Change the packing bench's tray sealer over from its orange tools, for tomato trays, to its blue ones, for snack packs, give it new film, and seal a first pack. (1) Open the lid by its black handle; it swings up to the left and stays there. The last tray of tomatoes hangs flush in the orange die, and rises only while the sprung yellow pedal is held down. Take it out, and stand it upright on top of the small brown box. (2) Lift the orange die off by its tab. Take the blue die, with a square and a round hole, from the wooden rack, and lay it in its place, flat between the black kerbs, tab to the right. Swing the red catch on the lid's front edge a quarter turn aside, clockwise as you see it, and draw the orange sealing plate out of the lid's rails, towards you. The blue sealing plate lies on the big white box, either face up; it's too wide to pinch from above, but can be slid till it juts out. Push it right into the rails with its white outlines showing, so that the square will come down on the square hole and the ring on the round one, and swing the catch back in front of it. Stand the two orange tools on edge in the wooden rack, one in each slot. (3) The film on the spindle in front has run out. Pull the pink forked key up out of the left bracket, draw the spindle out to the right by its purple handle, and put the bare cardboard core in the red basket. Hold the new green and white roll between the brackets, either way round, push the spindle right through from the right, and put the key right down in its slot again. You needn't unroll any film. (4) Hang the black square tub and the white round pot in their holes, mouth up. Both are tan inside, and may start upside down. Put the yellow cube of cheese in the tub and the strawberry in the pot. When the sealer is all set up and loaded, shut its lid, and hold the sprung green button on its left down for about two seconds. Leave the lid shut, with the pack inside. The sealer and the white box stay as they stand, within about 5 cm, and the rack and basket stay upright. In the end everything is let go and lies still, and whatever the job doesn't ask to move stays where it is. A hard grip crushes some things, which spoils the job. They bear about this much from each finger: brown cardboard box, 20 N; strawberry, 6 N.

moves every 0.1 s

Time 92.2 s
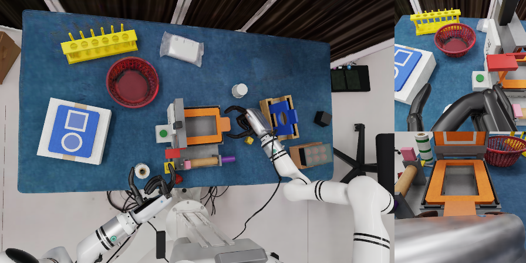C575 R587718271414550492492501600072e646631219 L517684236493564576600500509092e456621199

R498501500501499500460
R499499501501499500460
R500499501500500500478
R500500500500500500480
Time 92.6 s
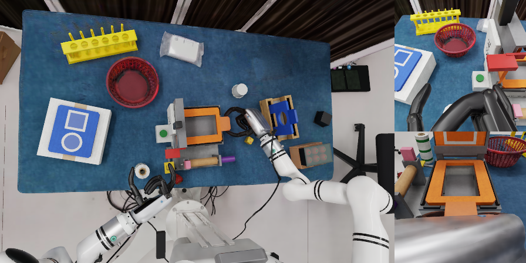C575 R587719271414550492491500600049e646631219 L517684236493564576600500509092e456621199

R500500500500500500480
R500500500500500500480
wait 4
R500489500
R501478501
R506474508502501497490
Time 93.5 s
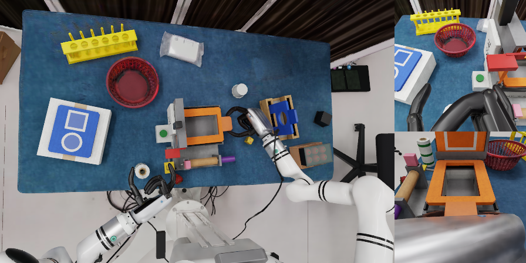C575 R587715271414550492491501600049e647628220 L517684236493564576600500509092e456621199

R512478512503502494490
R514481514503502493490
R515483515502502493490
R517484516502503492490
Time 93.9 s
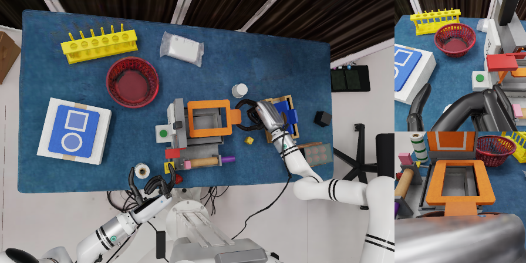C575 R593707277420559497495498600049e647617221 L517684236493564576600500509092e456621199

R518485516503503491490
R524479521505503488490
R532473525506504484490
R535469527507504483490
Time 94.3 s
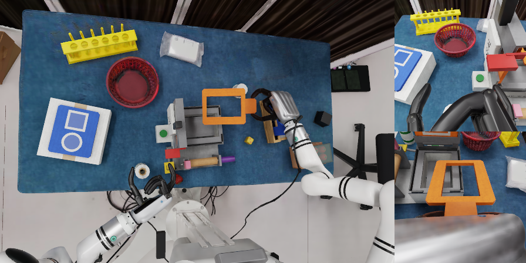C575 R603700285430572504498492600049e645608221 L517684236493564576600500509092e456621199

R534470525506503483490
R534471522506502482490
R533471522507502482490
R533472520507501483490
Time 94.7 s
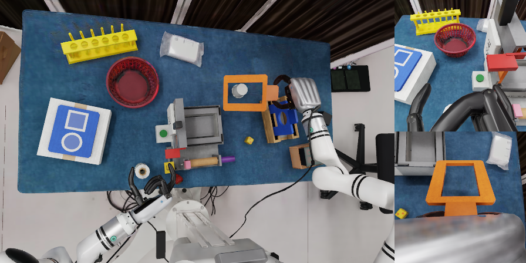C575 R618687295454588515498482598049e641595220 L517684236493564576600500509092e456621199

R533472519507501483490
R534472519508501482490
R532472519508501482490
R532474517507501482490
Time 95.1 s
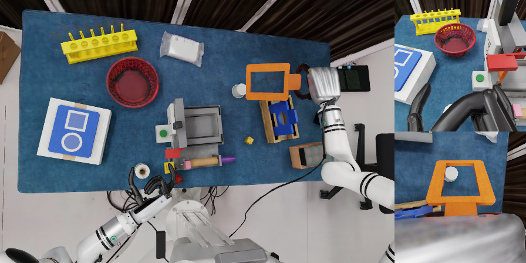C575 R632677302478595524493474596049e638590219 L517684236493564576600500509092e456621199

R532474516506501482490
R532478511505501482490
R531481507504501482490
R528488500502500482490
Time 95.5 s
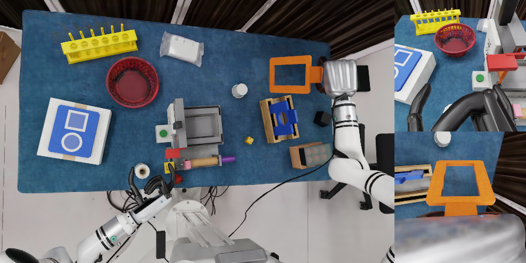C575 R644669306504595530486471595049e635588218 L517684236493564576600500509092e456621199

R527490495501500481490
R523501484497501482490
R518509476494501483490
R511516470492501486490
